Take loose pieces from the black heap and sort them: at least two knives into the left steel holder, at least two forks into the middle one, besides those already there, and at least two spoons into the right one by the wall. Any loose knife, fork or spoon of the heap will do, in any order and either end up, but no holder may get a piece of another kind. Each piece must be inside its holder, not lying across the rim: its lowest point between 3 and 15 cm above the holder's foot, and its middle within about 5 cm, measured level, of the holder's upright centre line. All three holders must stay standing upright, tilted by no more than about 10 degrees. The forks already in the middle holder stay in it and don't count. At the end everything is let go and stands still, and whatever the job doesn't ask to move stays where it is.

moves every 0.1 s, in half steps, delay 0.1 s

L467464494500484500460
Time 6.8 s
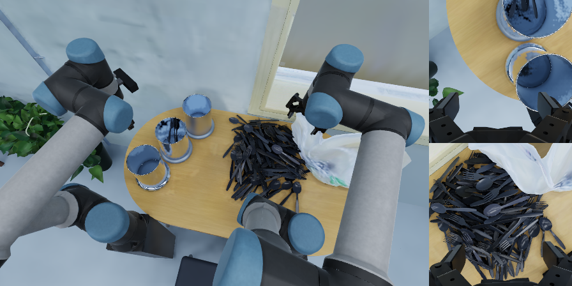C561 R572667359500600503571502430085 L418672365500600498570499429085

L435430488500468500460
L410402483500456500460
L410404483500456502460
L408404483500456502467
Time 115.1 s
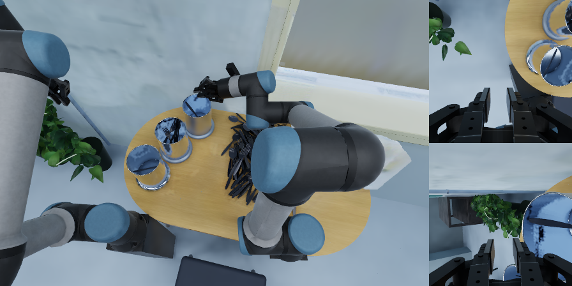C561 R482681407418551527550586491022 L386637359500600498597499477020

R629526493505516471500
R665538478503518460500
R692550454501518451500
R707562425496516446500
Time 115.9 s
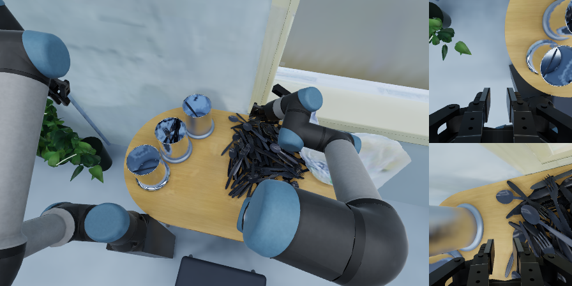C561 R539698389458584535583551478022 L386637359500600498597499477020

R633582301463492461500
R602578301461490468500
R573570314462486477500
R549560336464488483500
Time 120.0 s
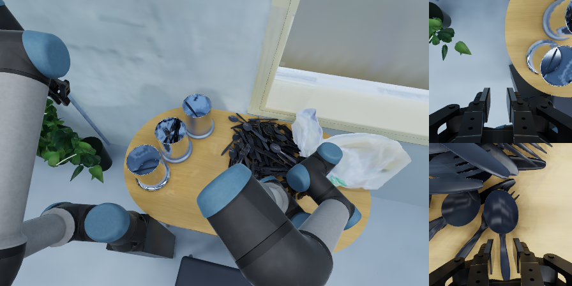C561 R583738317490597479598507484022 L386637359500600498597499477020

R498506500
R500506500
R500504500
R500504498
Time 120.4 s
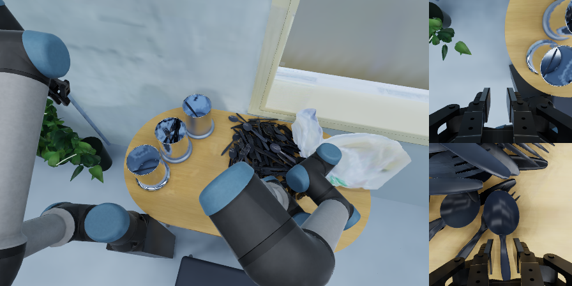C561 R583739317490597479598507484022 L386637359500600498597499477020

hold
R500504498
hold
hold
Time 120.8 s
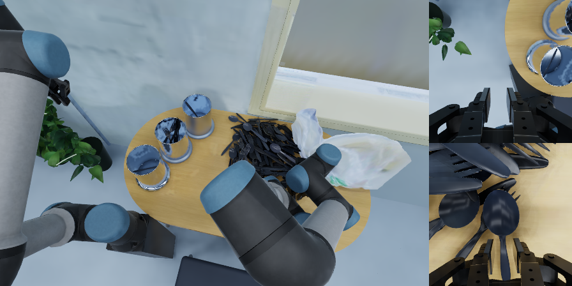C561 R583740316490597479598507484022 L386637359500600498597499477020

hold
hold
hold
R500500500500500500478
R500500500500500500478
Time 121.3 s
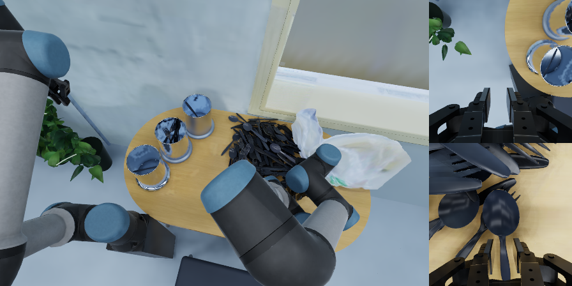C561 R583740316490597479598507484022 L386637359500600498597499477020

R500500500500500500479
R500500500500500500492
R500500500500500500492
R500500500500500500492
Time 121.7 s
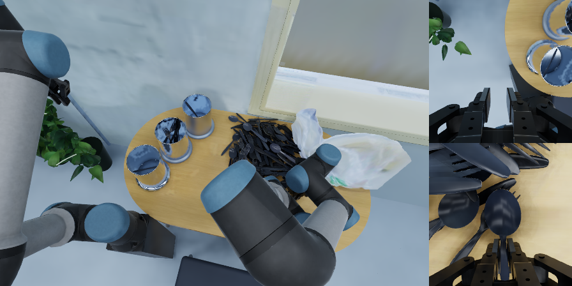C561 R583740316490597479598507484008 L386637359500600498597499477020

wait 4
R491472504
R482444507
R459412513
R440404517
R433396532508488501492
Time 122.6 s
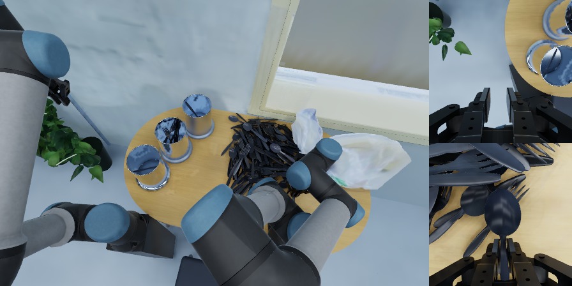C561 R580732317489597479598507484008 L386637359500600498597499477020

R437396543515478505492
R443396553523468506492
R443396553525466507492
R465432534517478505492
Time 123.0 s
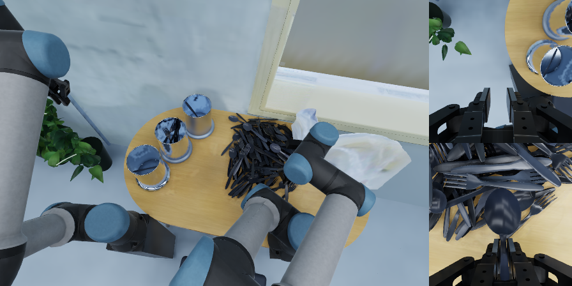C561 R567711325489598486599511498008 L386637359500600498597499477020

R483470515508490503492
hold
hold
hold
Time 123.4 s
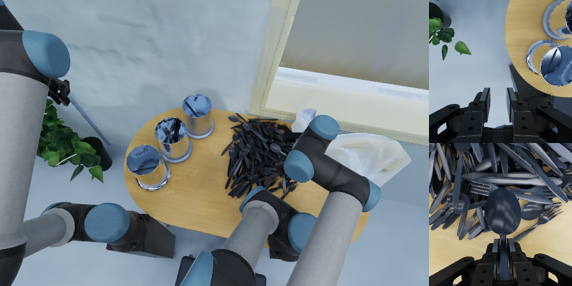C561 R564706328488599491599513506008 L386637359500600498597499477020

hold
R500494510502498498492
R497478536509490498492
R492460576514480499492
R480442618522470500492
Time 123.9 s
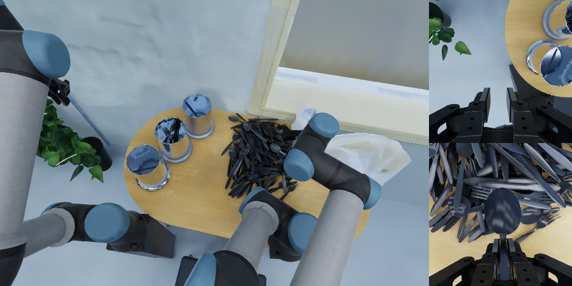C561 R563703332489599493599512510008 L386637359500600498597499477020

R461430657526462501492
R429424686532456502492
R389426705536450505492
R347434710537446509492
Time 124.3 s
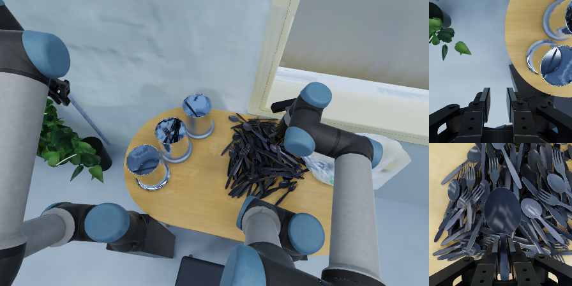C561 R555691360488599508593508535008 L386637359500600498597499477020

R306446702536444513492
R271458679534444516492
R253472647531448518492
R254484609525452517492
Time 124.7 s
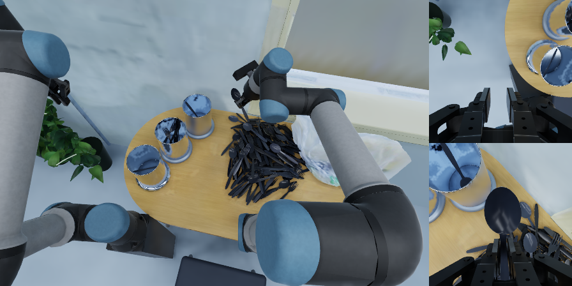C561 R519681395474594524575504566008 L386637359500600498597499477020

R277496573521458516492
R319500542516468513492
R386502522509480508492
R448502509504492503492
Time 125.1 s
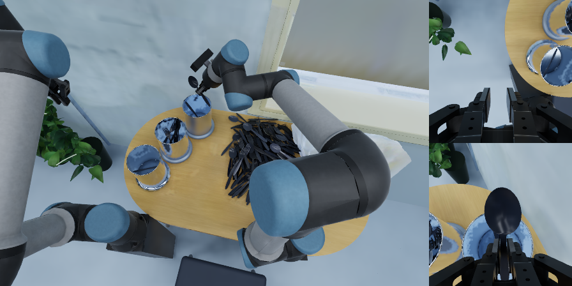C561 R484680408460587528557500582008 L386637359500600498597499477020

R487502502
hold
hold
hold
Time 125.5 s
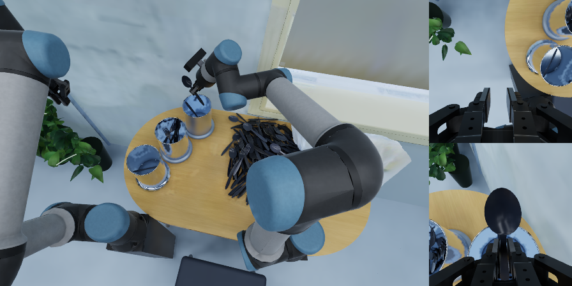C561 R478680409458587528555500584008 L386637359500600498597499477020

hold
R500518502
R501566504
R503622505
R509654498
R510648490
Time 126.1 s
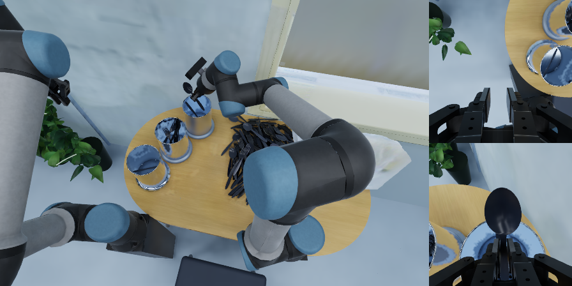C561 R478693409458586528554499584008 L386637359500600498597499477020

R510606488
R505554493
R504516499
R502504500
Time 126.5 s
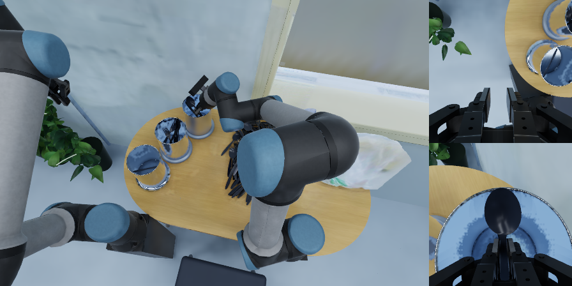C561 R479710408458586528554499584008 L386637359500600498597499477020

R502504500
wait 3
R500500500500500500516
R500498500500500500516
R505472497500500500516
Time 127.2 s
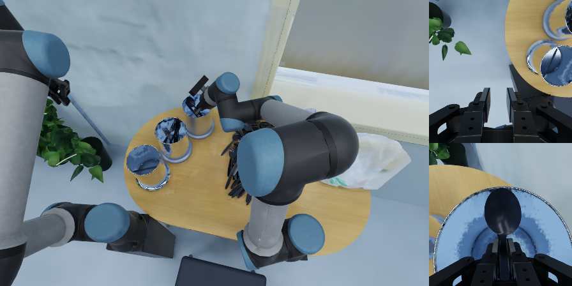C561 R479710408458587528555500584013 L386637359500600498597499477020

R509448494500500500506
R516420491
R518412491
R523398488
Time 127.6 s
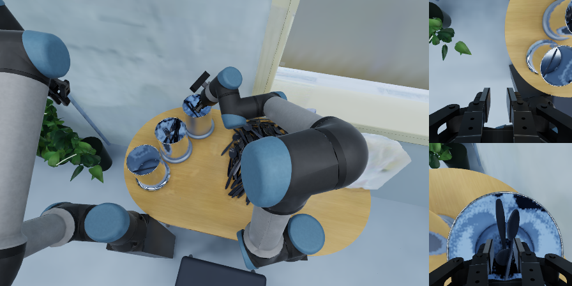C561 R481702406458587527554500584024 L386637359500600498597499477020

R525394486
R516426491
R507464497
R500492502
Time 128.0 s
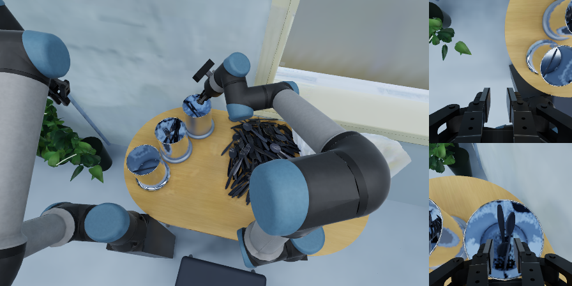C561 R485688404458587527555500584024 L386637359500600498597499477020

R500492502
R500492502
R500492502
R500496500
hold
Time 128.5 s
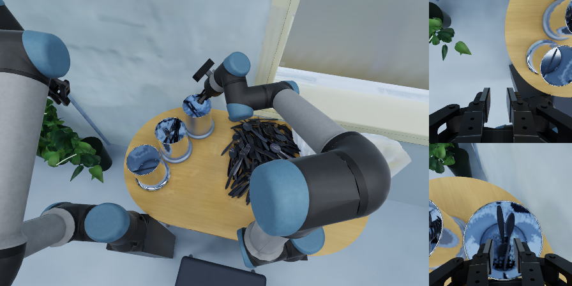C561 R485687404458587527555500584024 L386637359500600498597499477020

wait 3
R484452497506496501500
R448326482523488506500
R408162434546480513500
R428228438537484509500
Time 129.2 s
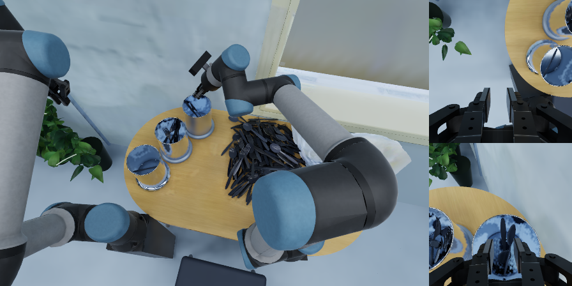C561 R480669402455583533551494586024 L386637359500600498597499477020

R434178376543480512500
R467314417525488507500
R462186330544480516500
R487218306540482516500
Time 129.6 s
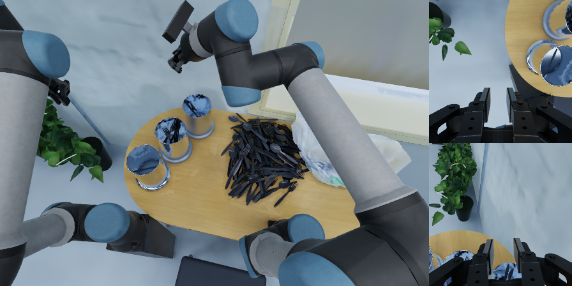C561 R469617384445570546543476587024 L386637359500600498597499477020

R491252328534484514500
R504370391517490507500
R503460464506496503500
R502468470
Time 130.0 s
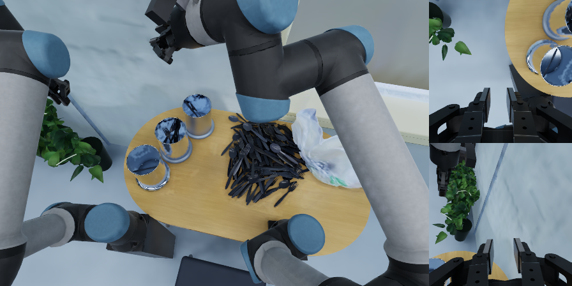C561 R468580359437557553538463585024 L386637359500600498597499477020

hold
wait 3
L508506510
L535518531498500498500
L576540563495502495500
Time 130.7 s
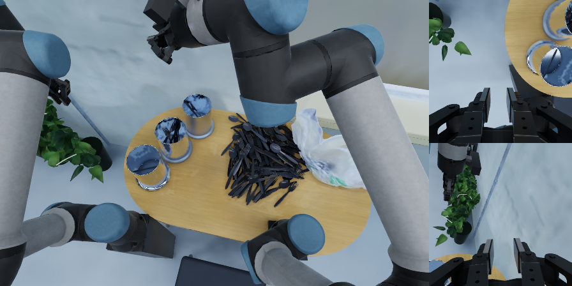C561 R468578357436556553537462585024 L386637360500600498597499477020

L624564588490504490500
L671586599486506489500
L715608593482506488500
L755628574479506492500
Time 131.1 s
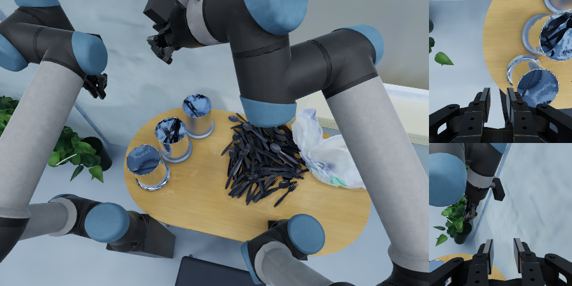C561 R468578357436556553537462585024 L410649376506599492596492475020

L676590539485504495500
L691598511482504499500
L727618481478504500500
L701606480480504500500
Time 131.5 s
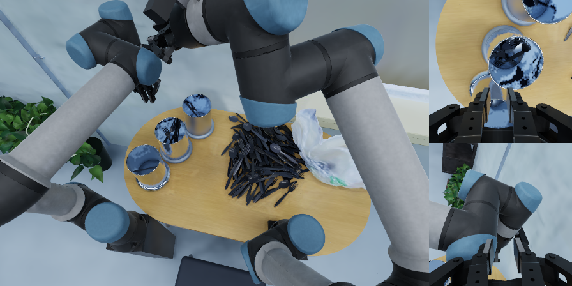C561 R468578357436556553537462585024 L447668383508598480595486473020

L699612445479504504500
L712630407478506508500
L687616413480506507500
L665612388482504509500
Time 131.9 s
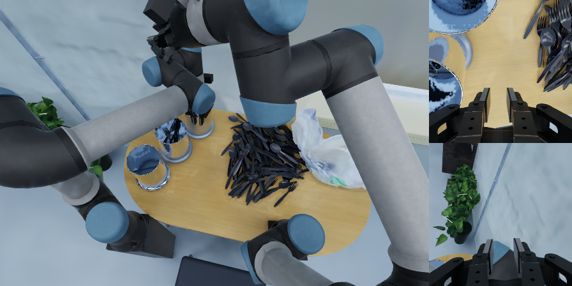C561 R468578357436556553537462585024 L487690372505594467595485472020

L661622355479504514500
L640610369481504515500
L609602362485506516500
L595604349487506516500
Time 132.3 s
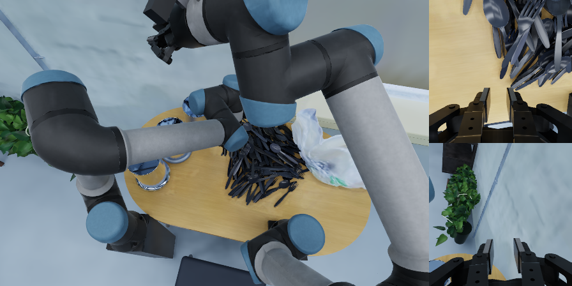C561 R468578357436556553537463585024 L513709350497590457595489471020

L609630298484506521500
L573606326486504520500
L541580365491504517500
L522552417496504511500
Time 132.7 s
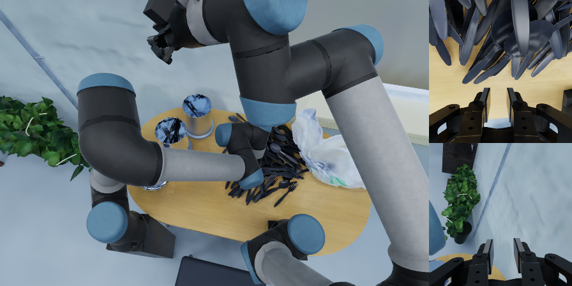C561 R468578357436556553537463585024 L529728319486585450595497468020

L507524463499502506500
L500508490
L498504498
hold
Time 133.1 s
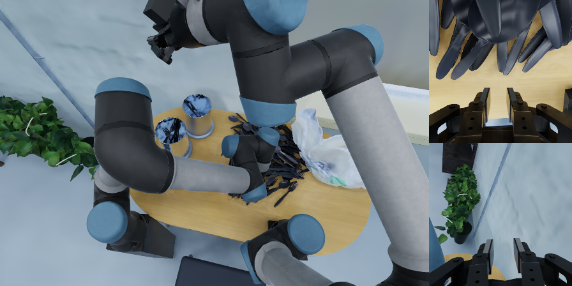C561 R468578357436556553537463585024 L531732312482584449595500467020

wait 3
L498504500498500500495
L500504500498500498495
L500506500499500496495
L502506502
L500506502501500496500
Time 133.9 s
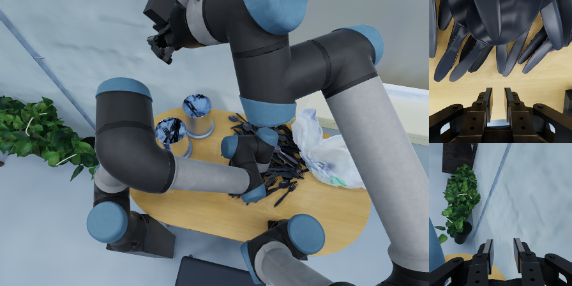C561 R468578357436556553537463585024 L531733312483584448594498467015

L502504502499500496500
L502504502499500494500
L502502502
L500504502501500494500
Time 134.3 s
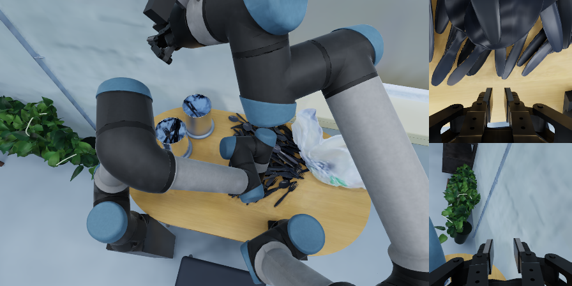C561 R468578357436556553537463585024 L531735312485584448594496467015

L502504502
L501504504499500494500
L501502504
hold
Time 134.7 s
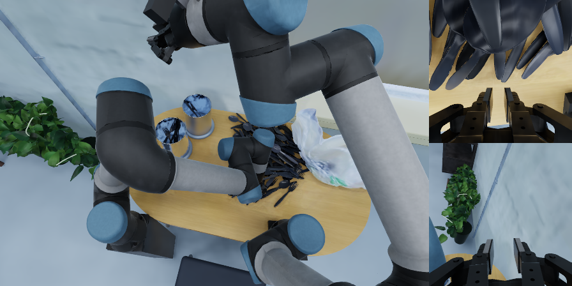C561 R468578357436556553537463585024 L531736312488585448594494467015

L502502502501498496500
L502504502
L502504502499500494500
L502502502
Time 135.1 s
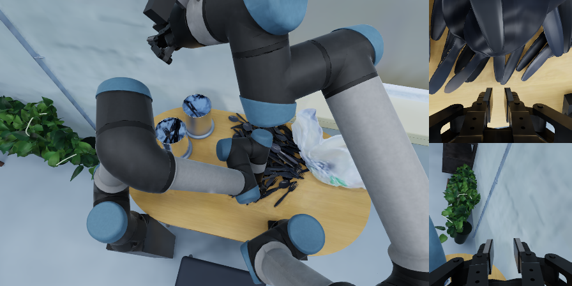C561 R468578357436556553537463585024 L532736312490585448594492468015

L502504502499500494500
L501504504
L499506504499498496500
L499504504499500496500
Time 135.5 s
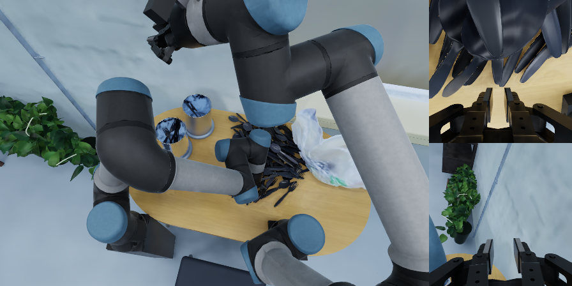C561 R468578357436556553537463585024 L532737312492585448594489467015

L502506502
L502504502499500494500
L502506502
L499504504499500494500
